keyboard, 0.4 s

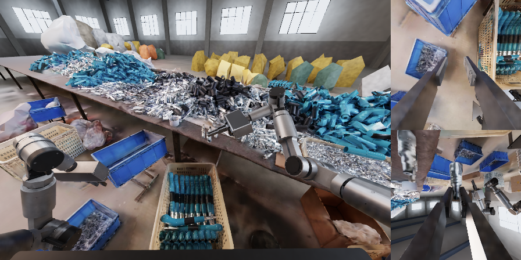R 74 366 511, -89 45 -5, 2 -7 -100, 11. L -398 504 333, 0 96 28, 100 0 1, 27. Base. Camera 448, 0 56 83, 100 -1 0

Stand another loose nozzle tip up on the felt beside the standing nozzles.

R> d34 f11 w27 i3 e6 j9 x11
